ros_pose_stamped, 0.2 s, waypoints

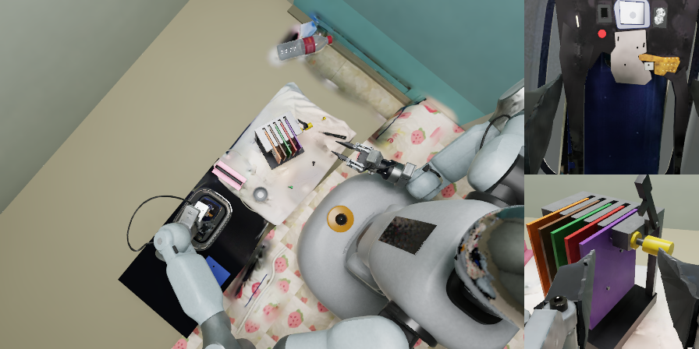R 283 -165 222, 96 22 -16, 22 -98 -1, 34. L 503 309 62, 4 -23 -97, -98 -17 0, 70. Camera 347 147 1286, 7 -8 -99, -78 -63 0
right_pose: {position: {x: 0.2831, y: -0.1653, z: 0.2223}, orientation: {x: -0.756, y: -0.079, z: -0.645, w: 0.076}}
right_gripper: {position: 0.0343}
left_pose: {position: {x: 0.5030, y: 0.3092, z: 0.0619}, orientation: {x: 0.760, y: -0.639, z: 0.092, w: 0.077}}
left_gripper: {position: 0.0698}

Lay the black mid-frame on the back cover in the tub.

right_pose: {position: {x: 0.2833, y: -0.1654, z: 0.2223}, orientation: {x: -0.756, y: -0.079, z: -0.645, w: 0.075}}
right_gripper: {position: 0.0350}
left_pose: {position: {x: 0.5018, y: 0.3091, z: 0.0499}, orientation: {x: 0.761, y: -0.638, z: 0.091, w: 0.078}}
left_gripper: {position: 0.0296}
